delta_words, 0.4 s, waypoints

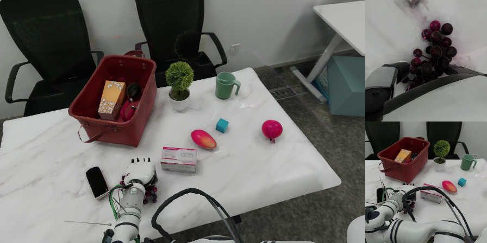R -158 747 247, -13 99 2, 8 -1 100, 57, tips 4 49 160, 2 132 168, -5 87 92, -23 87 84, -42 90 82. Camera 764, -1 81 59, 100 1 0

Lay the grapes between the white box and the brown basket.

R right 7 up 36 away 9 tipright 1 close 44t500500500
